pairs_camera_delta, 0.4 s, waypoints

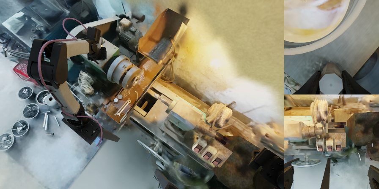R 390 210 463, 28 -4 96, 80 57 -21, 90. L -251 -229 919, -2 -5 100, 100 -5 2, 24. Camera 819, 0 -35 -94

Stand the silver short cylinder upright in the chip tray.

R: position x=+0 y=+0 z=+0 | L: position x=-1 y=+6 z=-21 rotation rx=-2.2 ry=-0.6 rz=-0.3 grip=-24
